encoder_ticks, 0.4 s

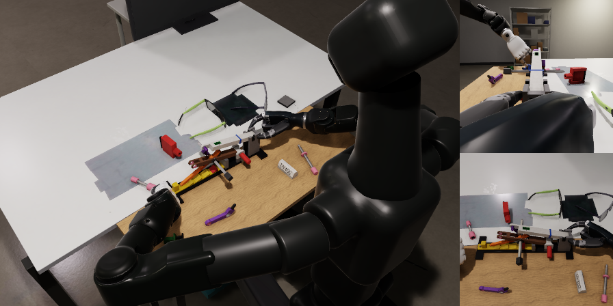R joints -44 -43 67 11 51 -7 -7, 480 -80 82, 0 100 1, 100 0 0, 36, tips -31 81 170, -32 138 177, -33 99 117, -52 101 114, -69 103 109. L joints -51 68 -70 -18 65 -12 -27, 422 313 35, 43 42 -80, 39 -89 -26, 43, tips -8 81 174, -7 142 186, 6 98 122, 25 101 123, 44 103 122. Camera -267 552 1054, 55 -39 -74, -58 -81 0
1542,1561,2806,2174,2626,1969,1971,36,-31,81,170,-32,138,177,-33,99,117,-52,101,114,-69,103,109,1473,2823,1251,1843,2790,1912,1740,43,-8,81,174,-7,142,186,6,98,122,25,101,123,44,103,122

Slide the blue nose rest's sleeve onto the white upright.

1542,1561,2806,2174,2626,1969,1971,0,-31,81,170,-32,138,177,-33,99,117,-52,101,114,-69,103,109,1458,2830,1241,1856,2784,1905,1753,50,-8,81,174,-7,142,186,6,98,122,25,101,123,44,103,122
